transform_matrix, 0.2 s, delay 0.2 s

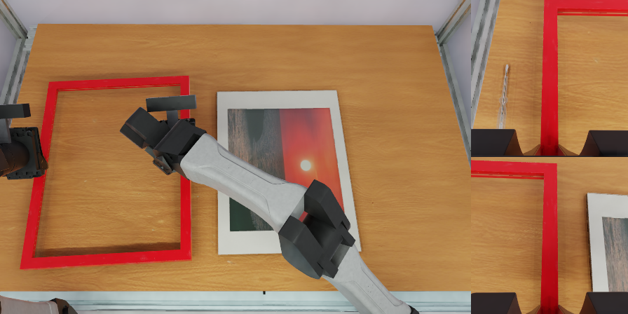R 357 105 58, 58 1 -81, 7 -100 4, 18. L 337 422 54, 57 2 -82, 6 -100 1, 18. Camera 18 5 843, 40 -1 -92, 0 -100 2
right matrix: 0.812 0.067 0.580 0.357 0.076 -0.997 0.009 0.105 0.579 0.037 -0.815 0.058; gripper: 0.018
left matrix: 0.822 0.056 0.567 0.337 0.054 -0.998 0.020 0.422 0.567 0.014 -0.824 0.054; gripper: 0.018

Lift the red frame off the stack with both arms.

right matrix: 0.826 0.053 0.561 0.353 0.054 -0.998 0.016 0.115 0.561 0.017 -0.828 0.030; gripper: 0.000
left matrix: 0.836 0.057 0.546 0.330 0.059 -0.998 0.015 0.429 0.546 0.020 -0.838 0.030; gripper: 0.000
